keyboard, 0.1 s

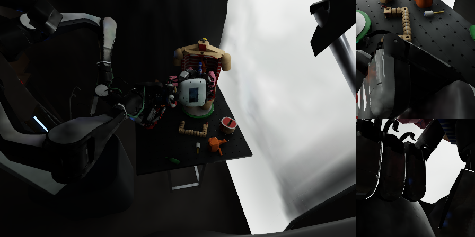R 69 397 554, 31 -45 84, -94 -1 35, 14, tips 52 98 72, 53 59 76, 28 80 14, 41 79 -2, 54 79 -14. L -87 550 555, 71 35 61, 49 38 -79, 31, tips 39 -102 74, 39 -44 76, 23 -73 15, 37 -72 0, 52 -72 -12. Camera 630, -1 76 65, 100 2 0

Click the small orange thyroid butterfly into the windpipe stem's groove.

R> d1 x14 L> d2 r7 w7 i2 l2 x16
